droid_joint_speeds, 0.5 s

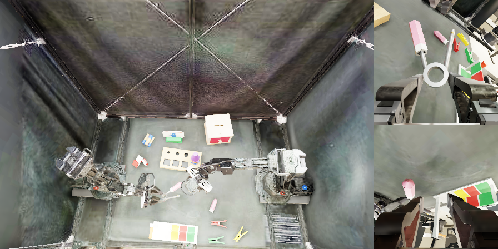R joints -4 7 19 36 41 -74, -44 -7 138, -36 46 -81, -70 -71 -9, 35. L joints -28 -2 73 -29 -51 -26, -88 139 91, -8 -92 -38, -83 -15 54, 38. Camera -231 -4 1239, 44 2 -90, 3 -100 -1

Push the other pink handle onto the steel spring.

[0.03, -0.15, 0.43, 0.40, -0.02, -0.59, 0.31, 0.00, 0.00, 0.00, 0.00, 0.00, 0.00, 1.00]
